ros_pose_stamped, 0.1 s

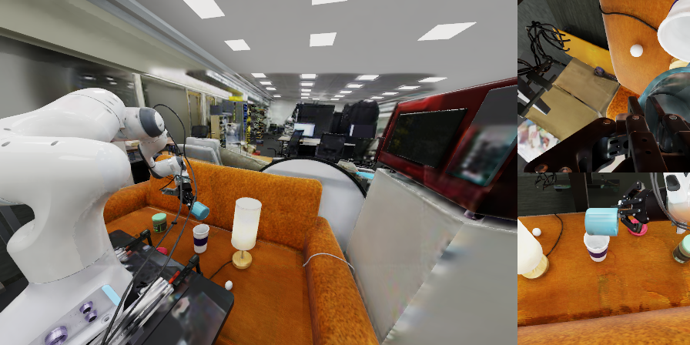R 465 173 285, -40 -74 -55, 85 -7 -52, 11. Camera -65 -427 817, 87 33 -35, 39 -92 10
pose: {position: {x: 0.4647, y: 0.1732, z: 0.2851}, orientation: {x: 0.566, y: 0.673, z: -0.465, w: 0.097}}
gripper: {position: 0.0111}

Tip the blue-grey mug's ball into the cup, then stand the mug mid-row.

pose: {position: {x: 0.4575, y: 0.1983, z: 0.2740}, orientation: {x: 0.555, y: 0.736, z: -0.388, w: 0.007}}
gripper: {position: 0.0000}
